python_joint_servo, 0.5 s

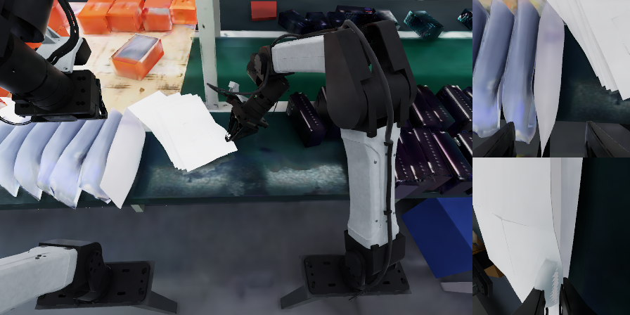R joints 20 127 94 -62 -43 -5, 336 -14 45, -29 62 -73, 28 -67 -68, 12. L joints -7 65 74 -75 -4 -9, 239 244 233, 42 2 -91, 5 -100 0, 49. Camera -83 -3 549, 57 -4 -82, -4 -100 2
right.servo_j([0.354, 2.217, 1.636, -1.075, -0.749, -0.090])
right.gripper.move(0.012)
left.servo_j([-0.118, 1.131, 1.296, -1.309, -0.073, -0.153])
left.gripper.move(0.049)

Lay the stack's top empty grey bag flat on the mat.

right.servo_j([0.347, 2.214, 1.635, -1.076, -0.777, -0.090])
right.gripper.move(0.000)
left.gripper.move(0.050)
